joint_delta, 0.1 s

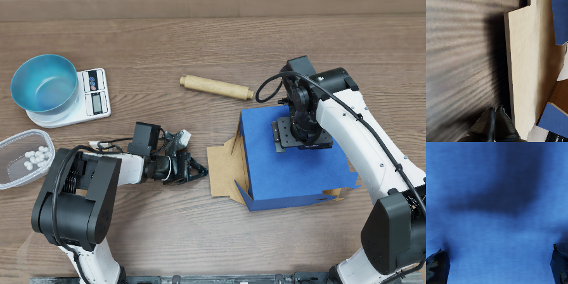R joints 18 101 83 -74 0 13, 301 -162 139, -3 1 -100, 6 -100 -1, 69. L joints -12 112 41 1 53 -21, 282 53 10, 4 -83 -56, -5 -56 83, 0. Camera 26 22 900, 36 0 -93, -2 -100 -1

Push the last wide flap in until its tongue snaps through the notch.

R499506484500503499501 L477499502518478468500
